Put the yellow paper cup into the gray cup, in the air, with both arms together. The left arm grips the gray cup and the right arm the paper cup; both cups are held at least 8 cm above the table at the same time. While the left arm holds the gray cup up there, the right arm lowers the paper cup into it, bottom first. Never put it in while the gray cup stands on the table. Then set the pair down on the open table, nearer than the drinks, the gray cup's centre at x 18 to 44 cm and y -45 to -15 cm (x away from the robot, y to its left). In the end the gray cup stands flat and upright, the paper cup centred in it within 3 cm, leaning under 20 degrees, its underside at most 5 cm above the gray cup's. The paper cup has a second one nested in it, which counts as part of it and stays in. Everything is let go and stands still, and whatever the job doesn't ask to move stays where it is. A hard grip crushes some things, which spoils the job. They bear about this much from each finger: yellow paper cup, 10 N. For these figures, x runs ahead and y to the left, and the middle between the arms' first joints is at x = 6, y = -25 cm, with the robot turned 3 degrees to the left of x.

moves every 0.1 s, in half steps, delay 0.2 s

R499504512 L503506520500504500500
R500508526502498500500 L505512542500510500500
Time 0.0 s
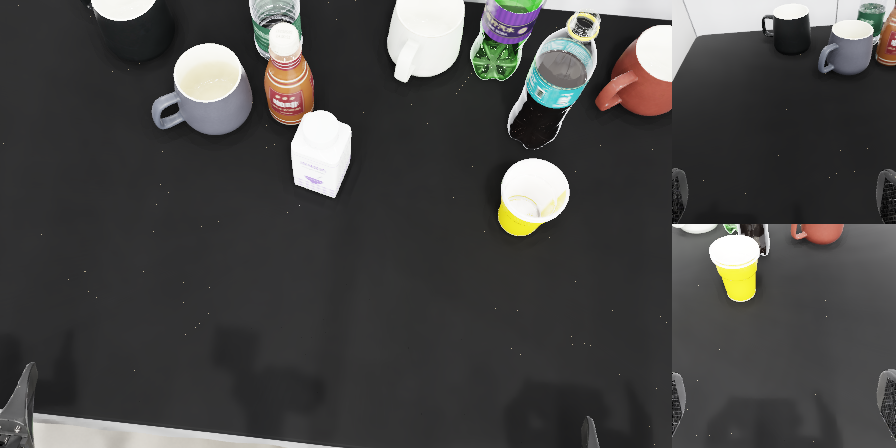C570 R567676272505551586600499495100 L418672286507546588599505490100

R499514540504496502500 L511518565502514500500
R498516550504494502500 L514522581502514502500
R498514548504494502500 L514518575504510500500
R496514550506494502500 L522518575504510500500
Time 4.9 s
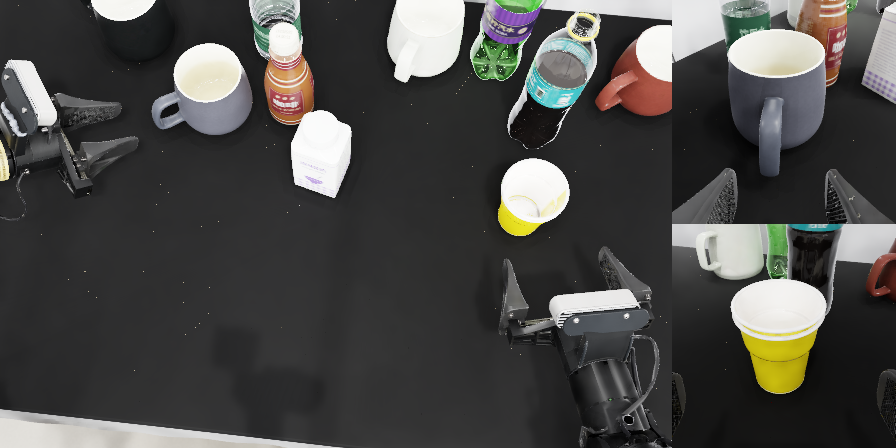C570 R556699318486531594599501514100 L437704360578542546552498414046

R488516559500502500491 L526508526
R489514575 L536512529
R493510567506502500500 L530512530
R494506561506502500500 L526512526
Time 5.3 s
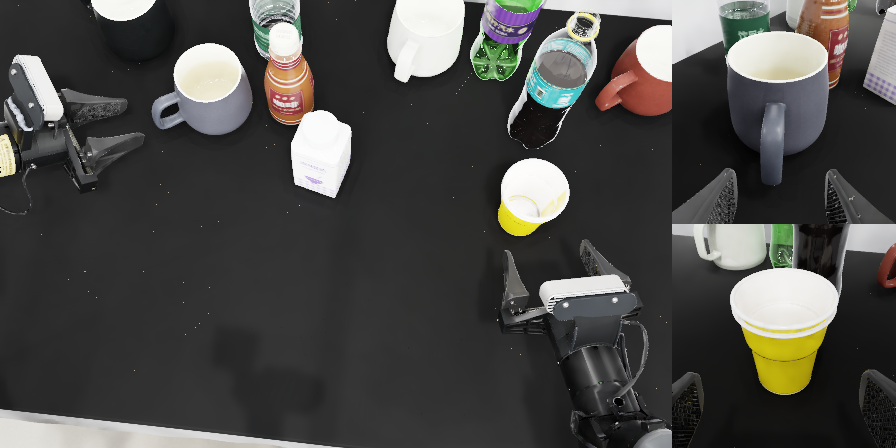C570 R555704325486534593599502514081 L440705362579542545550497414046

R496506552 L522512522502494502500
R496504548 L520512521502494502500
R497502540 L517510519
R498500534 L513508515
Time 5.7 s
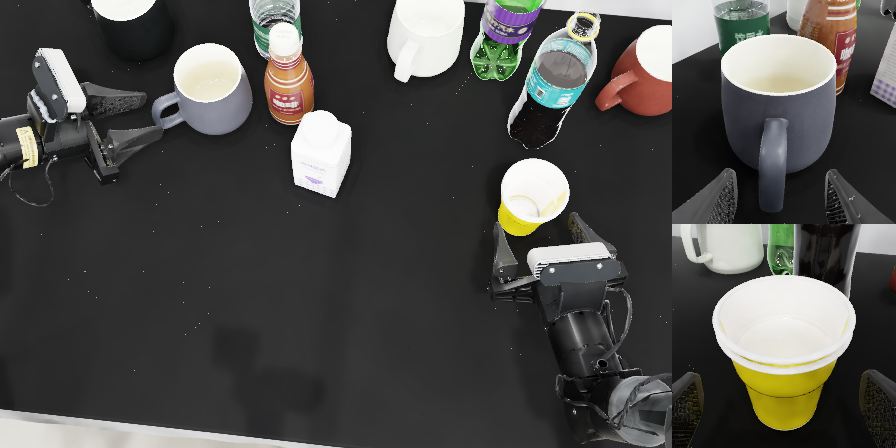C570 R553707333486533593599502514081 L444707365579541545551497414046

R498500530 L511506513
R498498528 L509506513
R500496526 L509506513
R500496526 L509506513
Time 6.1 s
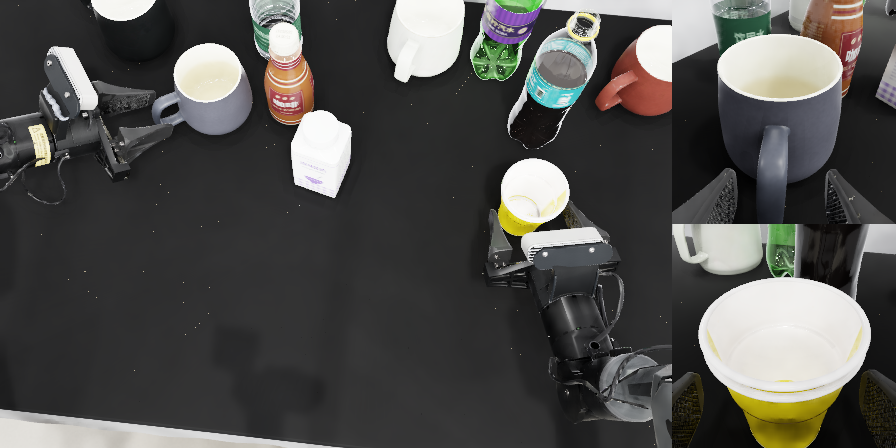C570 R553709337486533593599502514081 L446708366579542546551497414046

R500496526 L509506513
R499494520 L507504510
R501492514 L505502508
R503492510 L503502508
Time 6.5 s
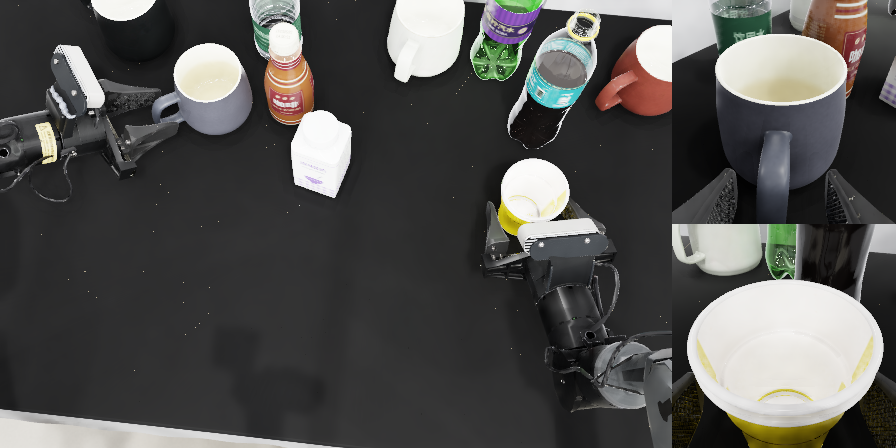C570 R553710339486533593599502514081 L447709367579542546552497414046

R501490510 L500502506
R501490510 L500502506
R503490510 L500502506
R501492508 L500500506
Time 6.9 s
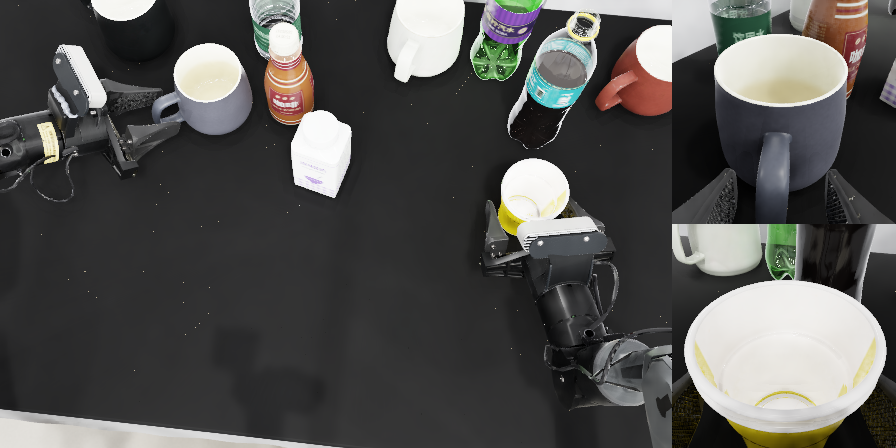C570 R553710339486533593599502514081 L447709368578542546552497414046

R500496504
hold
hold
hold
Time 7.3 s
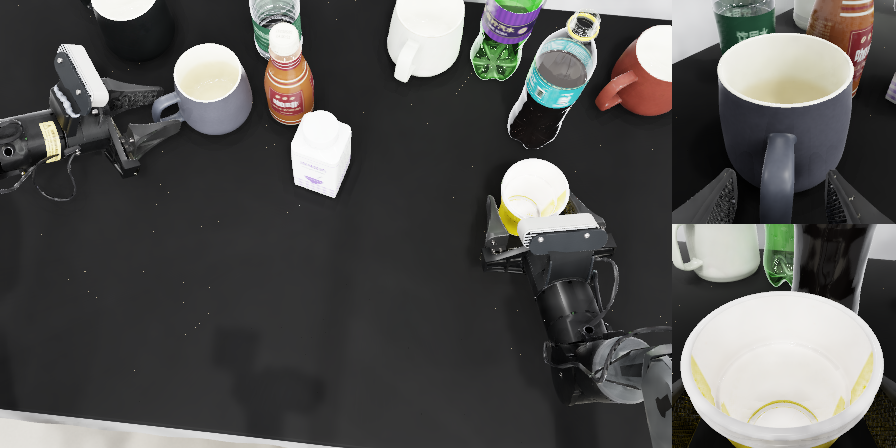C570 R553709340487532594599501513081 L447709368578542547553498415046

R500498502500500500482 L500498500500500500460
R500498502500500500482 L500500500500500500460
R500500500500500500492 L500500500500500500470
L500500500498500500486
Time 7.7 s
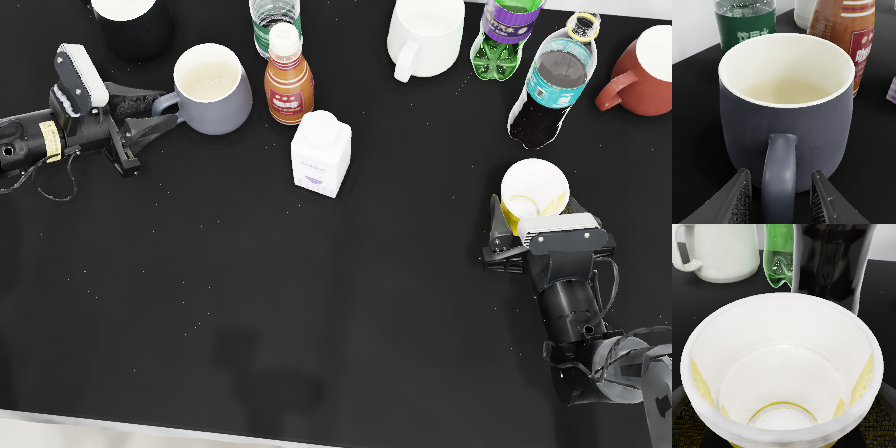C570 R553709341487532594599501513066 L447709368578542547553498415015

L500500498498500500486
L500500498498500500486
R500472498 L500482498
R500444496 L498462498
R502406494 L496434496
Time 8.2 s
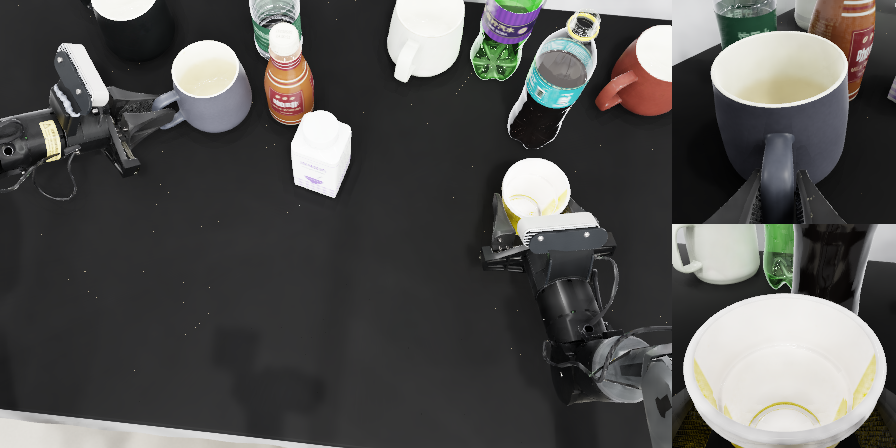C570 R553708341487531594599501513066 L447709368577542547553498415015

R501384492 L496406496
R502420494 L498414498506502496490
R500464494 L502434500508504495490
R500496496 L504460498508504493490
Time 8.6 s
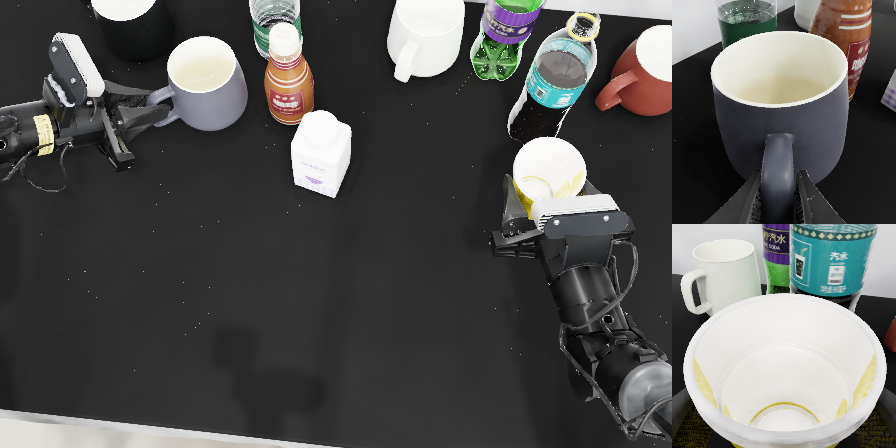C570 R553691340487530595599501513065 L446702368576546546554497416015

L504468498506504494490
L504468498508504493490
L504468498508504493490
L504470500506504496490
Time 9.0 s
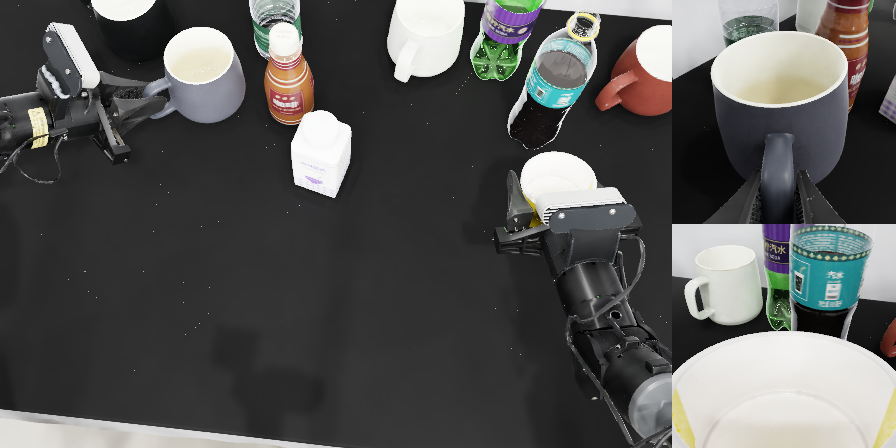C570 R553691340487532594599501513064 L446701368576546546553497415015

L504478502506502496490
L502486502
L500496502
hold
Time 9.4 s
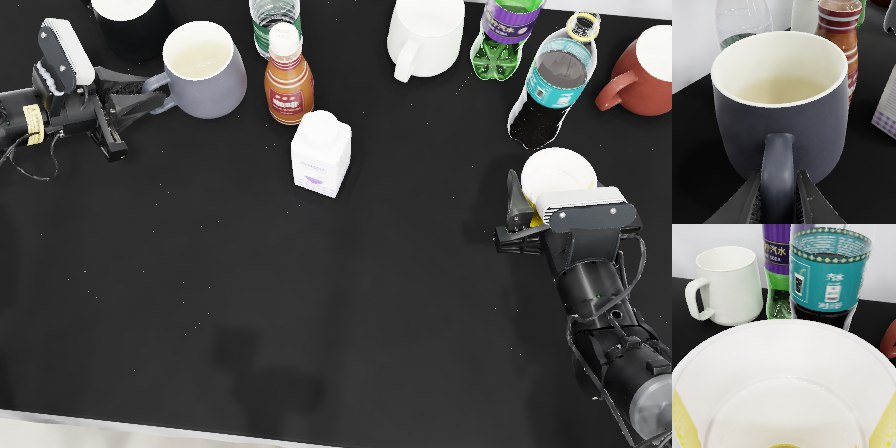C570 R553690340487532594599501513064 L447697368578543546551498414015

hold
hold
hold
hold
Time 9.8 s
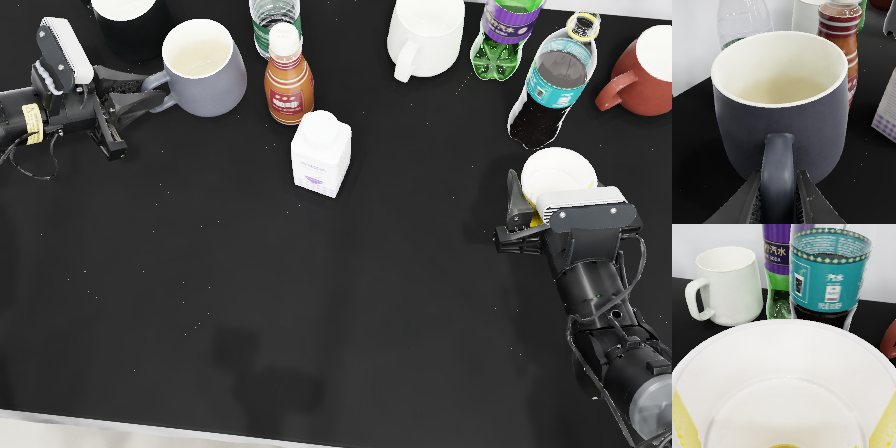C570 R553690340487532594599501513064 L447697368578542546552498414015

hold
R492482495502496500500 L498496478498498500490
R483464491502492500500 L499492458498496502490
R473444488504490502500 L497486434500494502490
R465434485504486502500 L498484422500492502490
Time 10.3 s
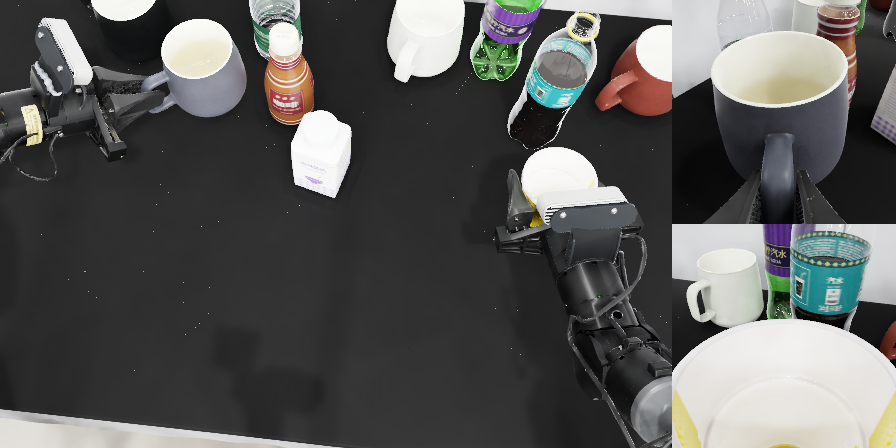C570 R552688339486531594599501514064 L447696365578542547552498415015

R467442484502488502500 L495488430500492502490
R465442485502488500500 L495488430500492504490
R461442483502486500500 L495488426500492504490
R461440483502486500500 L494488422498492504490
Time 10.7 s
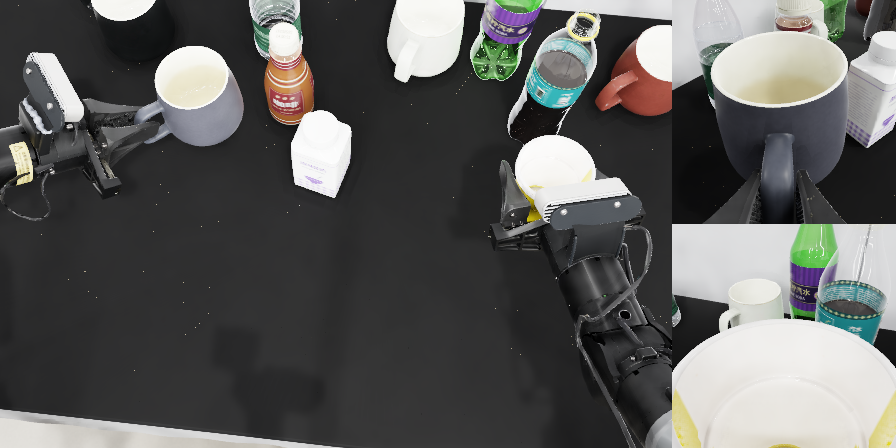C570 R547677337479528594598501521064 L447691353576542549555499416015

R455442481502484502500 L498488420498494502490
R447446482502482500500 L500488420
R445450482502482500500 L504492419
R436458481504480500500 L520494420496504502490
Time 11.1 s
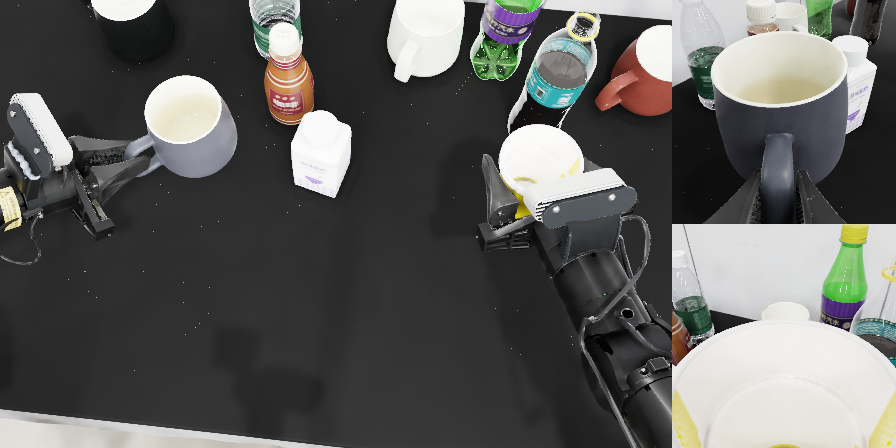C570 R539666334471526592595502530064 L447687340574541553558502418015

R428468479504478502500 L536496421496510502490
R428474481504478502500 L545498427494514502490
R427480483504476502500 L562502437494518502490
R423486484502476502500 L570504447494518502490
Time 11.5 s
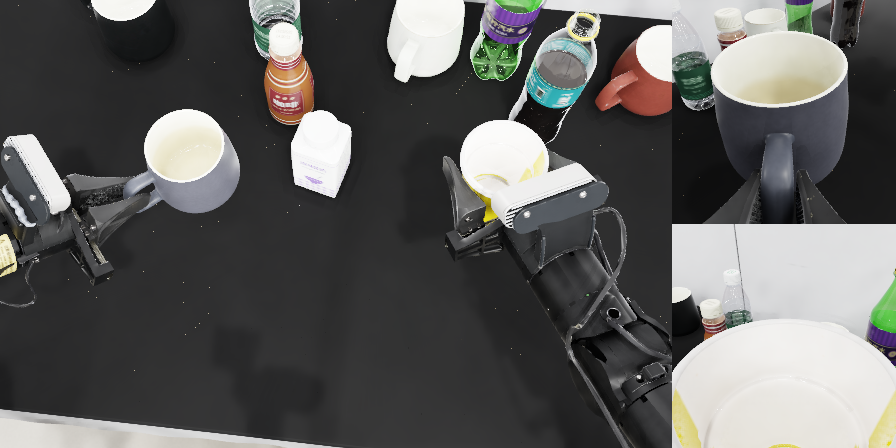C570 R527659331459523588591501542064 L451683328575541552555503417015

R423492484502476502500 L571508457494516504490
R419498484502476502500 L572510465496514504490
R417500484502478502500 L574508473496512504490
R419498486504478502500 L572506477496510502490
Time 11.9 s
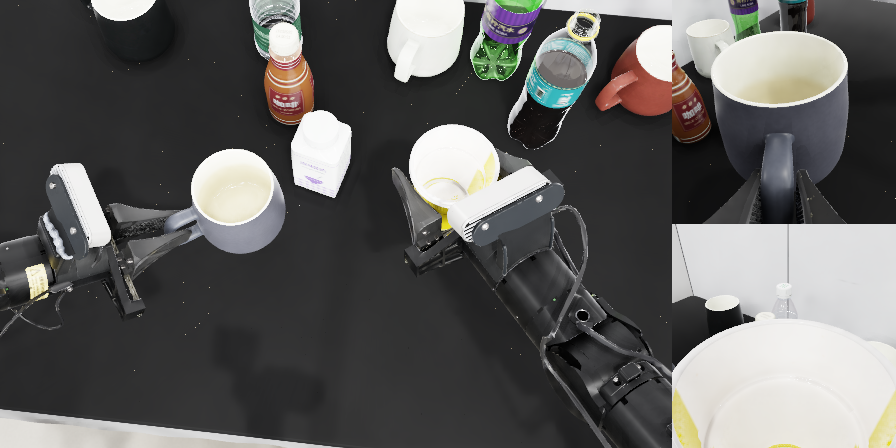C570 R515657328447521582584501554064 L464682319581542541544504410015

R427498489502482502500 L565506481496508502490
R439498492502484502500 L555504490498504502490
R449500494502488502500 L546504497498502504490
R458502495500490502500 L536506501
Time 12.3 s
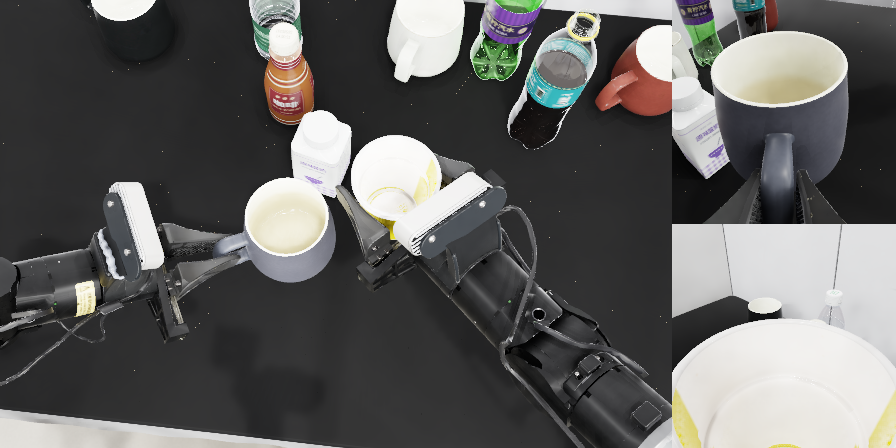C570 R503656325438520576577501563064 L475682314584542534536504407015

R466502496500492500500 L528506504498500504490
R472502498500494500500 L522506504
R476502500502494500500 L520506505
R478504500 L518506503500498504490
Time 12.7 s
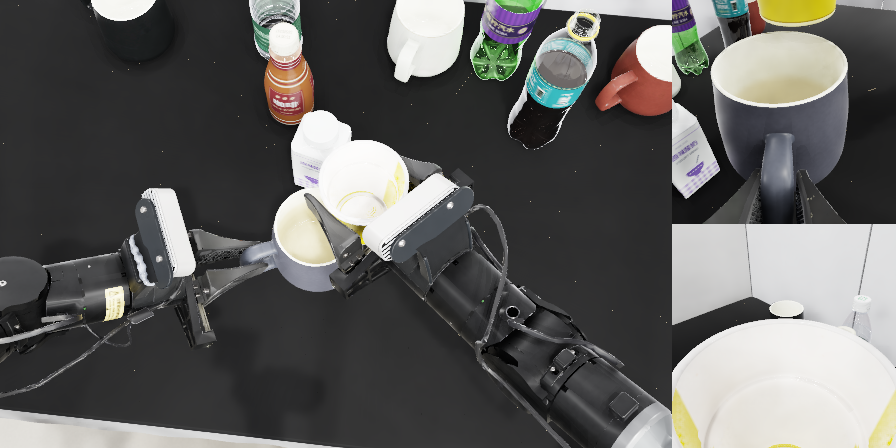C570 R497656324434520572574501567064 L481682312585543532534504406015

R478504500500496500500 L516506505
R478502500500494500500 L516506505500500504490
R482502501 L514504505
R486504501 L511504507
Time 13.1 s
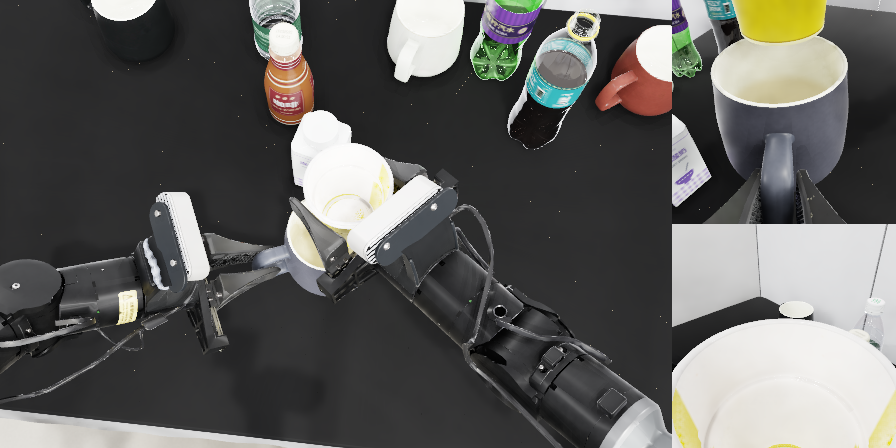C570 R494656323432520571572501569064 L483682311585543532534503406015

R490506501 L505506508
R494506502 L503506510
R496506504 L503506510
R496506504 L503506508
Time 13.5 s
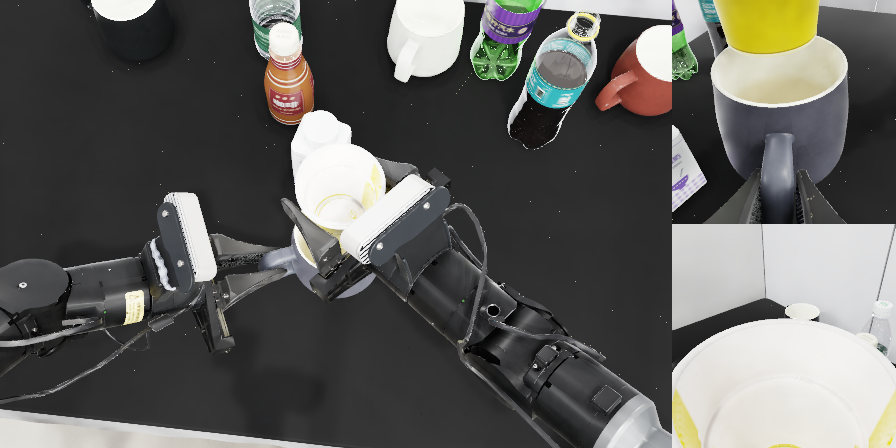C570 R493656323431520570571501570064 L484682311585543531533503406015

R496506504 L500506506
R496504502 L500504504
hold
hold
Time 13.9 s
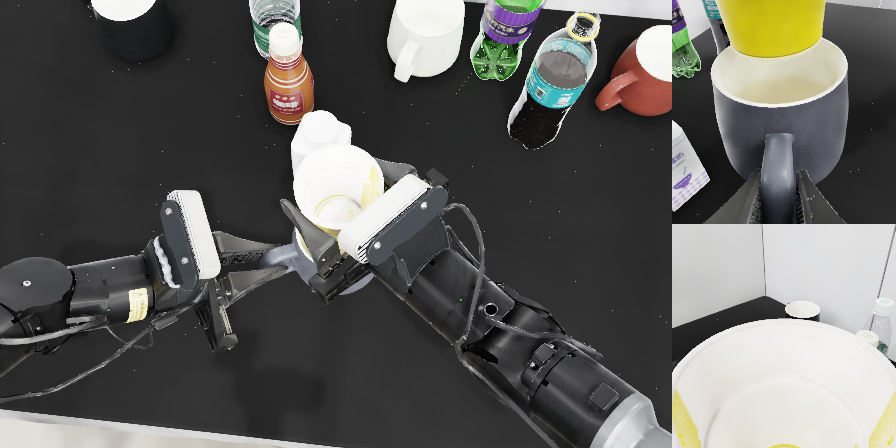C570 R493657323431520570571501570064 L485682312584544532534504406015

hold
hold
hold
hold
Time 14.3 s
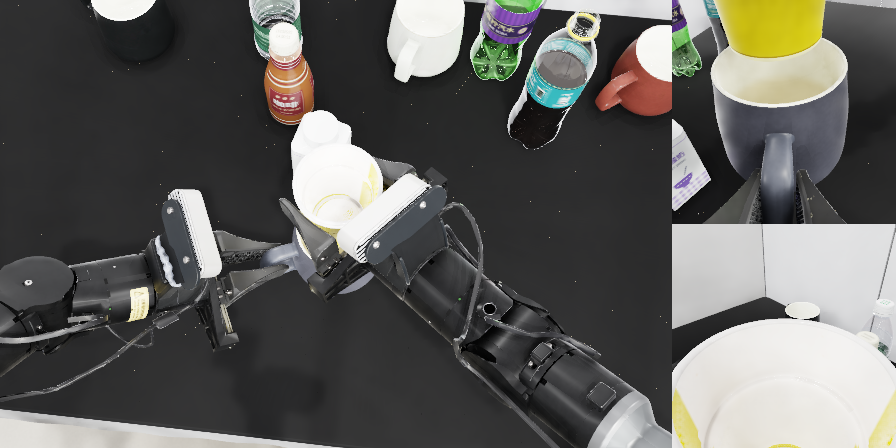C570 R493656323431520570571501570064 L485683312584544532534504406015

R500510500
R500520500
R500538498
R502552496
R504548496
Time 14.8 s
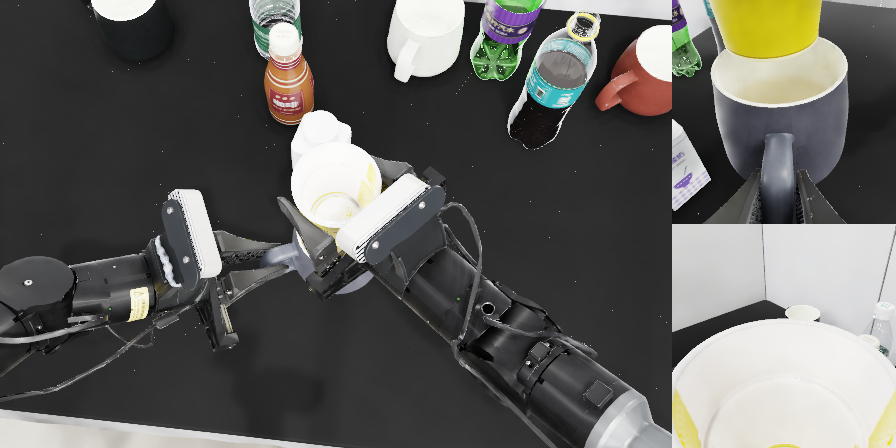C570 R492657323431518570571501570064 L485683312584544532534504406015

R504542498
R502536498
R504534498
R504532498
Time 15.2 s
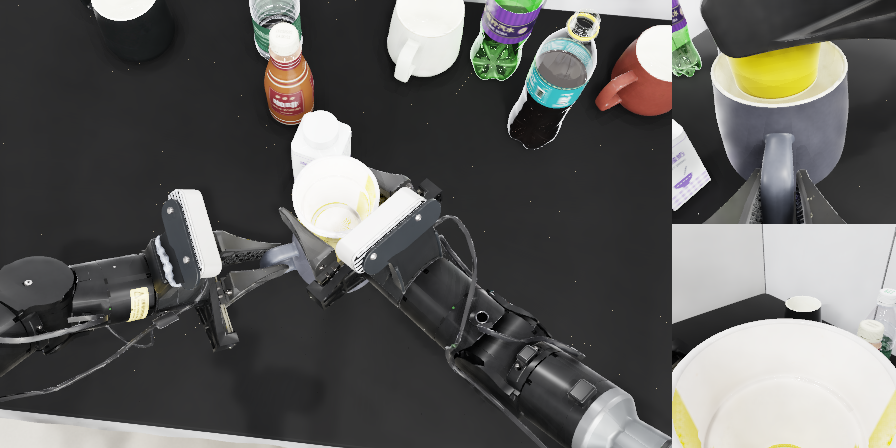C570 R492663323431519570571501570064 L485683312584544532534504406015

R504526498
R504526498
R504528498
R506530496
